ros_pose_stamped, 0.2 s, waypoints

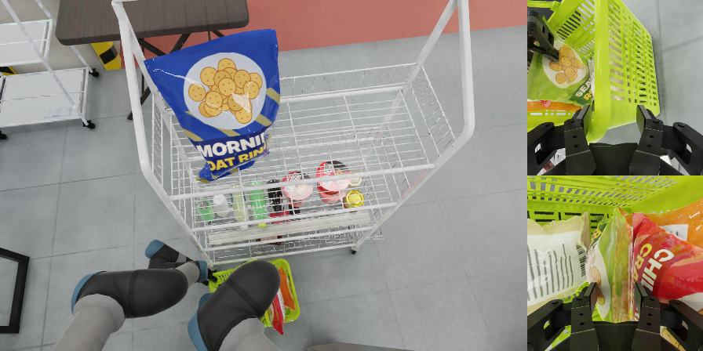R 268 21 193, 1 -50 -86, 3 -86 50, 42. L 384 191 163, -43 -63 -64, 0 71 -70, 50. Camera 152 1 1651, 42 -7 -91, -15 -99 1
right_pose: {position: {x: 0.2684, y: 0.0211, z: 0.1932}, orientation: {x: 0.965, y: 0.017, z: 0.001, w: 0.261}}
right_gripper: {position: 0.0423}
left_pose: {position: {x: 0.3837, y: 0.1910, z: 0.1625}, orientation: {x: -0.081, y: -0.903, z: 0.369, w: 0.205}}
left_gripper: {position: 0.0503}

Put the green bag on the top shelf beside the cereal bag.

right_pose: {position: {x: 0.2673, y: 0.0206, z: 0.1910}, orientation: {x: 0.964, y: 0.016, z: 0.006, w: 0.264}}
right_gripper: {position: 0.0426}
left_pose: {position: {x: 0.3839, y: 0.1912, z: 0.1625}, orientation: {x: -0.081, y: -0.903, z: 0.368, w: 0.204}}
left_gripper: {position: 0.0500}
